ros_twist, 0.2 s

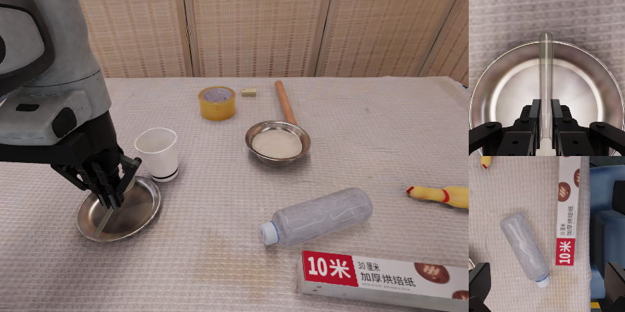R 334 -248 316, 2 2 -100, -100 0 -2, 85. L 380 166 46, -10 0 -99, -2 100 0, 8. Camera 147 -62 366, 74 8 -67, 10 -99 -1

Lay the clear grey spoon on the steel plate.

right_twist: {linear: {x: 0.000, y: 0.000, z: 0.000}, angular: {x: 0.00, y: 0.00, z: 0.00}}
right_gripper: {position: 0.085}
left_twist: {linear: {x: -0.001, y: -0.001, z: -0.033}, angular: {x: -0.01, y: 0.00, z: -0.01}}
left_gripper: {position: 0.000}
